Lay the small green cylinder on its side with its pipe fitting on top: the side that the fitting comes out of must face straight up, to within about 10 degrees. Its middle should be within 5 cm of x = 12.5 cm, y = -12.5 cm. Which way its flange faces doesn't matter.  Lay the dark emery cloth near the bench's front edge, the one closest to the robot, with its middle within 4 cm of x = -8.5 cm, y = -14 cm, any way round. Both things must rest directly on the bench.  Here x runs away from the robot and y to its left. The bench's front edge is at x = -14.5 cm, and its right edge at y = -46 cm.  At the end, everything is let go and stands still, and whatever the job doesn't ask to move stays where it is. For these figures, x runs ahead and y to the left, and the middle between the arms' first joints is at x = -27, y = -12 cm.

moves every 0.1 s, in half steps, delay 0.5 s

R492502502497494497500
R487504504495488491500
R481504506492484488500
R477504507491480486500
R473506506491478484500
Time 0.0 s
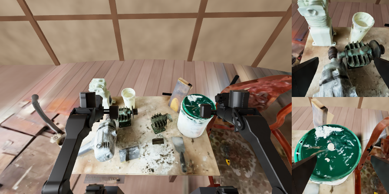C546 R582633359501562579600499499086 L444637360503567574600498498087

R471508507490476482500
R479504507491482486500
R479506507491480486500
R475506508491478486500
R475506508493478485500
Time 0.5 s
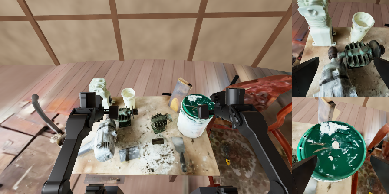C546 R578634360498566575599491511085 L444637360503567574600498498086

R475504508493478485500
R473506506491476484500
R477504505491480486500
R477506505492480488500
R475506508491476486500
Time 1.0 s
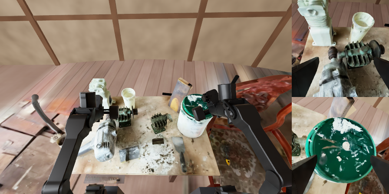C546 R572636362493572569593480531085 L444637360503567574600498498086

R475506506494478487500
R475504506494478487500
R475506508493476485500
R477506507494478487500
R477506507494478487500
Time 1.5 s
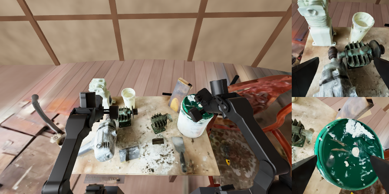C546 R566637363490578562583473548085 L444637360503567574600498498086

R473506508491476486500
R477504505492476488500
R477504505494476489500
R475506508494476487500
R477506507494478487500
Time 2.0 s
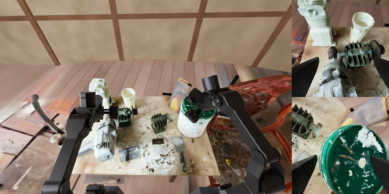C546 R560639365487583555568467565085 L444637360503567574600498498086

R477508505492478488500
R475510508492476488500
R475508508494476489500
R479510507495478491500
R479516507495478491500
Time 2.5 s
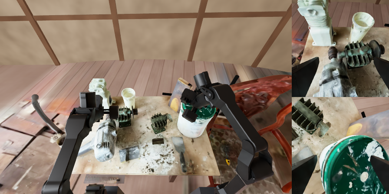C546 R554641366486587546549466580086 L444637360503567574600498498086

R477518505493476490500
R482512503496484493500
R484512503496486495500
R483518505496484493500
R481522506496482493500
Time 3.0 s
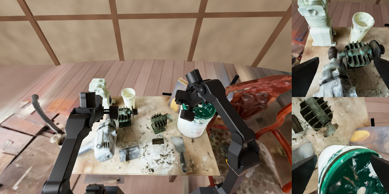C546 R549643368486591538530467590086 L444637360503567574600498498086

R482522503496482493500
R485522505496484493500
R483524505496484493500
R485524505496484495500
R483524505496482495500
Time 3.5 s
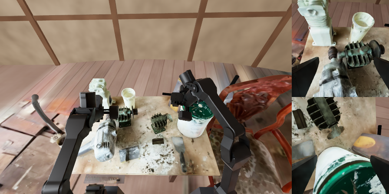C546 R544648369486594532513470594086 L444637360503567574600498498086

R487520504496486495500
R487520504496486495500
R486522502496486495500
R487522504496486495500
R487520504497488497500
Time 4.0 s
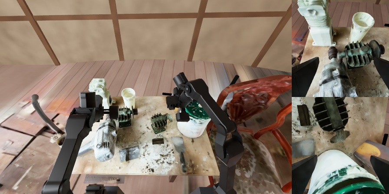C546 R540654370487596526498473596086 L444637360503567574600498498086

R489516504497490497500
R490514501497490497500
R490512503497490497500
R490512501497492499500
R492512502499492498500
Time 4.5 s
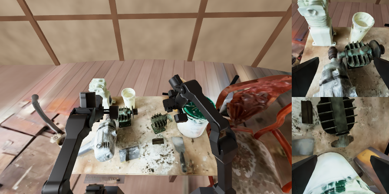C546 R537659370488597521485477596086 L444637360503567574600498498086

R494512502499494496500
R494510500497494497500
R494510502497494499500
R494508502500494500500
R494508500499494498500
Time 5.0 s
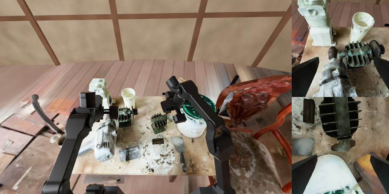C546 R535663371488598518478480595086 L444637360503567574600498498086

R496506499
R494504500499496498500
R494506502500496500500
R496508501497494499500
R494508502497494499500
